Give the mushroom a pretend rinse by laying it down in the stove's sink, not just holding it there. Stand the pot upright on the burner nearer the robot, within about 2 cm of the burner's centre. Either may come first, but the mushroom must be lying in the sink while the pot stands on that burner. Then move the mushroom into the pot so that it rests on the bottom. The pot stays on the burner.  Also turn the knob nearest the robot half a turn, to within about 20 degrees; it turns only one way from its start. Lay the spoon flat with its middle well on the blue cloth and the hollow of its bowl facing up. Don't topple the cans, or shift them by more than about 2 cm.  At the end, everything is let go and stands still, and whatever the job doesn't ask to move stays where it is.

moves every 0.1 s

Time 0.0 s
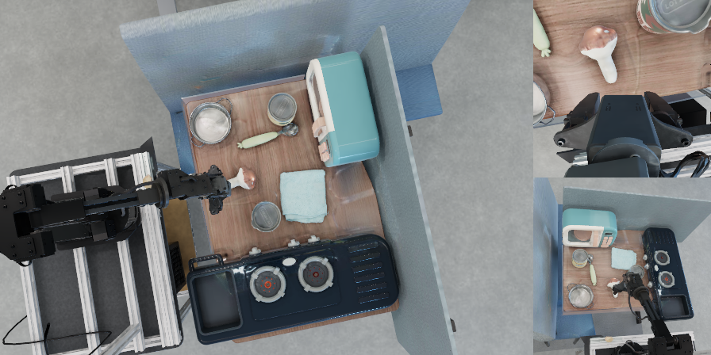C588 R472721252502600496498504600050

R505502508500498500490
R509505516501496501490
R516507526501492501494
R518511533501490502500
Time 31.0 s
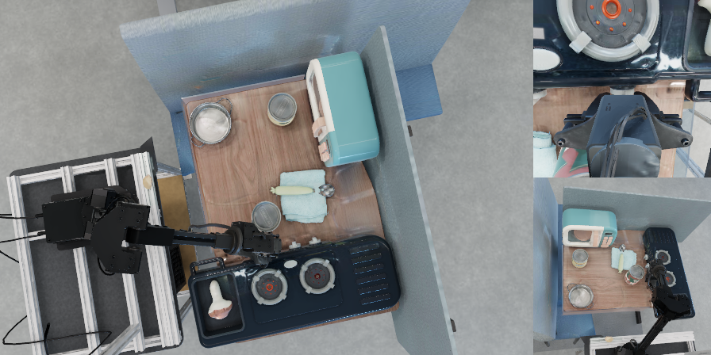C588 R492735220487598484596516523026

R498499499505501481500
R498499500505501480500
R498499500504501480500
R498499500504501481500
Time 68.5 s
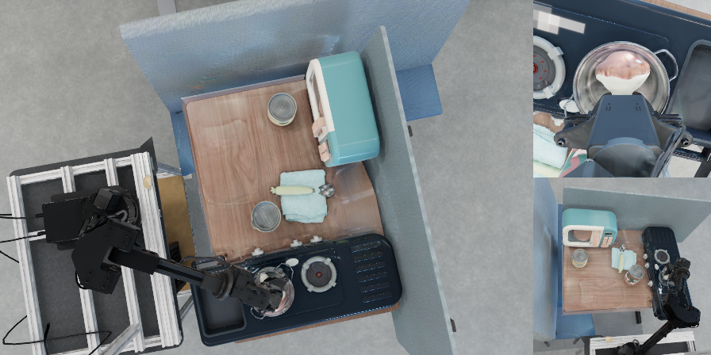C588 R500723201506599491589499545022

R501500500500500500512
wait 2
R500499499
hold
R499486500
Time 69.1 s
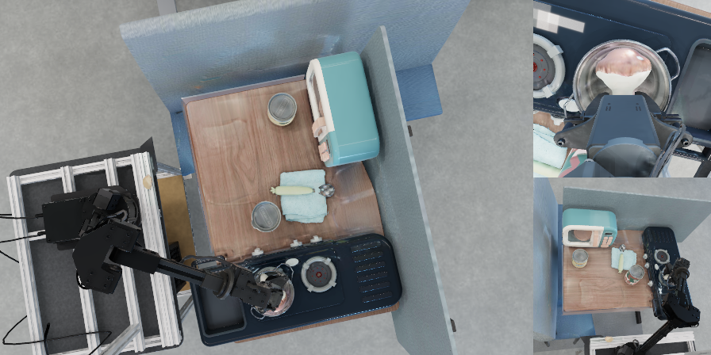C588 R500723202505599491589499545029

R499474501
R493466514501500501518
R491458525502500500518
R489465532503499500510
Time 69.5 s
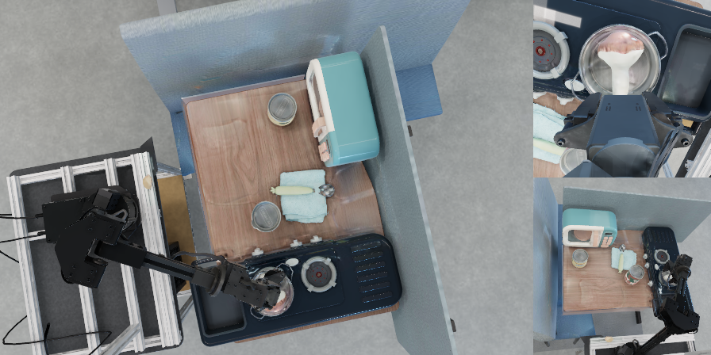C588 R497712207503600493590500544045

R491476532503498499500
R490484528
R491487522502499501500
R493489517
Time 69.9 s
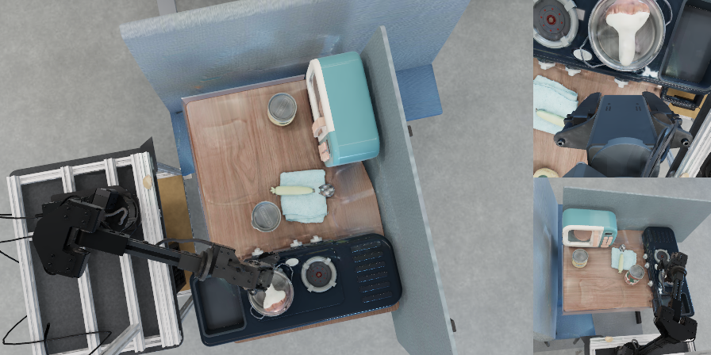C588 R494707216503600496590499544046

R494491514
R494493513502499501500
R494493511
R495493509
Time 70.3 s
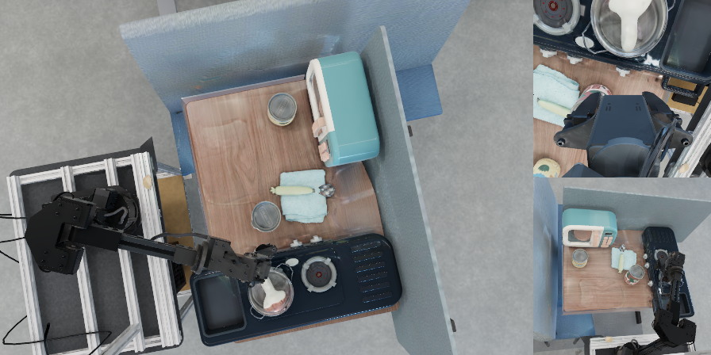C588 R493706219503600497589499545046

R495493509
R495494509501500501500
R495494509
R496496506
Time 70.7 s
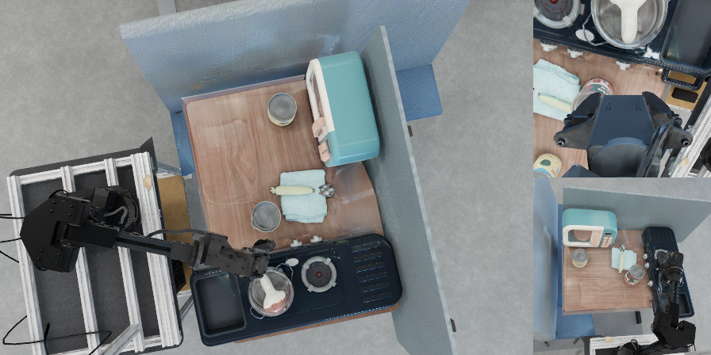C588 R492704222502600497590499544046

R497497504
R497497503
R497497502
R497498502
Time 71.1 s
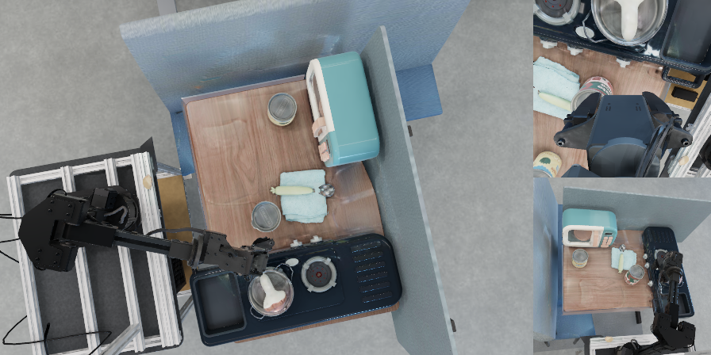C588 R492704223502600498590499545046

R498498501
hold
hold
hold
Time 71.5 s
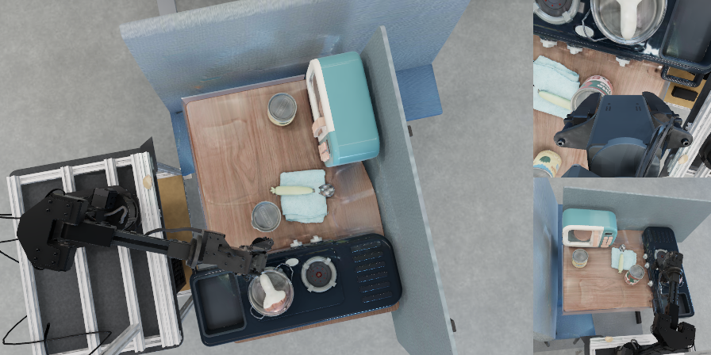C588 R491703223502600498590499545046

hold
hold
hold
hold
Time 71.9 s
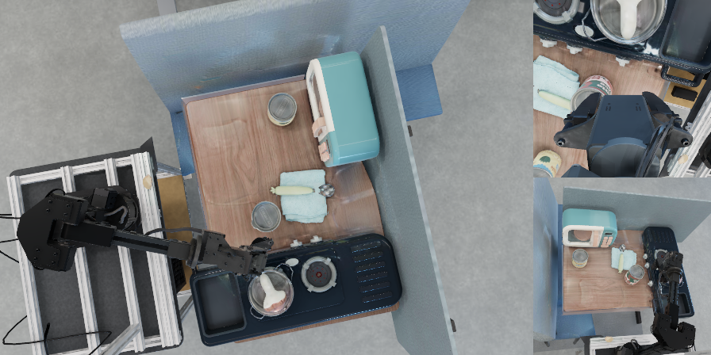C588 R491703223502600498590499545046

hold
hold
hold
hold
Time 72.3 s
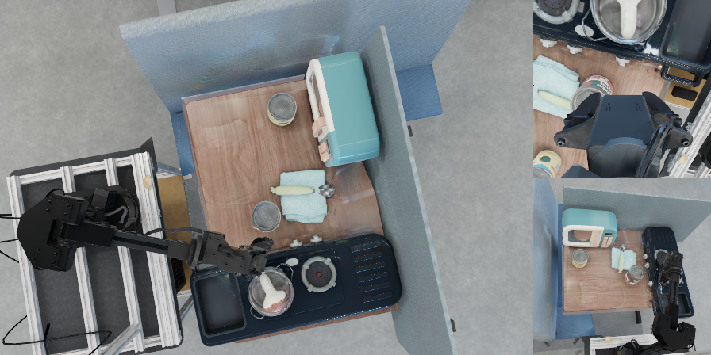C588 R491703223502600498590499545046

hold
hold
hold
hold
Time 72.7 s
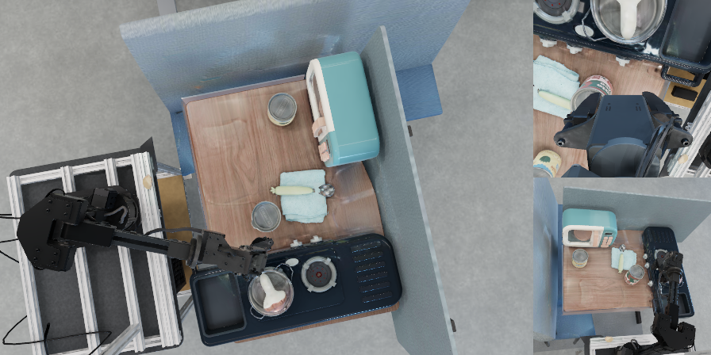C588 R491703223502600498590499544046

done
